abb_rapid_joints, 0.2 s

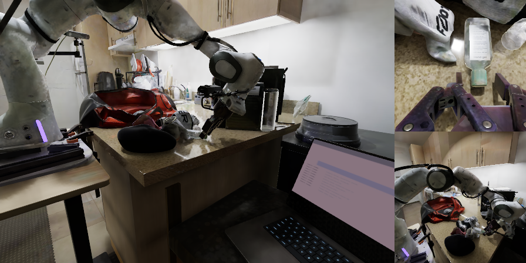R joints -28 57 -12 -74 28 98 21, 529 -299 23, -20 53 -82, 94 35 0, 51. Camera 2 -862 247, 63 73 -27, 76 -65 0
MoveAbsJ [-28.4,57.0,-12.0,-73.7,27.7,97.6,20.8], vmax, fine, tool0;
g_MoveTo 50.8;

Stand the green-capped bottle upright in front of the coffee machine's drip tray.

MoveAbsJ [-28.3,56.8,-12.1,-74.3,27.5,97.8,20.8], vmax, fine, tool0;
g_MoveTo 50.3;
